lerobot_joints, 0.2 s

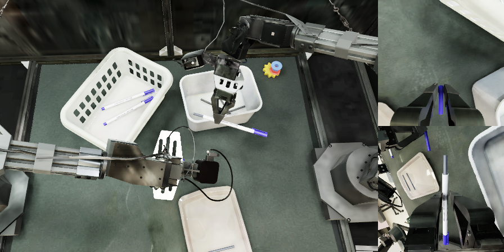R joints -40 11 11 34 78 -30, 139 -114 156, -51 27 -81, 77 -27 -58, 8. L joints -3 27 -1 26 66 -4, 68 12 79, 37 -5 -93, 92 -15 37, 7. Camera -154 -27 796, 40 -2 -92, -5 -100 1
{"right_j1.pos": -39.5, "right_j2.pos": 11.4, "right_j3.pos": 11.1, "right_j4.pos": 34.5, "right_j5.pos": 77.6, "right_j6.pos": -29.6, "right_grip.pos": 15, "left_j1.pos": -3.4, "left_j2.pos": 26.5, "left_j3.pos": -1.0, "left_j4.pos": 25.9, "left_j5.pos": 65.8, "left_j6.pos": -4.1, "left_grip.pos": 13}

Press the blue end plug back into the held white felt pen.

{"right_j1.pos": -39.5, "right_j2.pos": 11.4, "right_j3.pos": 11.1, "right_j4.pos": 34.5, "right_j5.pos": 77.6, "right_j6.pos": -29.6, "right_grip.pos": 0, "left_j1.pos": -4.9, "left_j2.pos": 22.7, "left_j3.pos": 4.3, "left_j4.pos": 39.2, "left_j5.pos": 64.1, "left_j6.pos": -9.6, "left_grip.pos": 0}
